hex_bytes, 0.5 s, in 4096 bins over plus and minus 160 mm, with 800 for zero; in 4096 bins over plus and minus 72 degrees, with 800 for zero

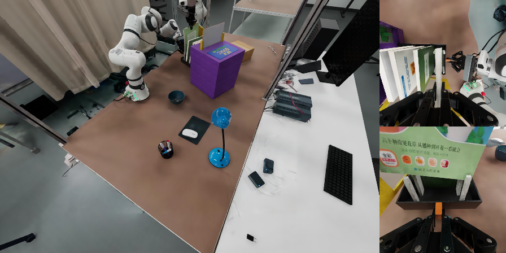R -41 759 1507, 44 71 -55, -78 0 -62, 15. L 6 473 1429, 0 97 23, -64 -17 75, 12. Camera 861, -1 81 59, 100 1 0

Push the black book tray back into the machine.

800800800800800800FFE86D80395B7FE802802FFC
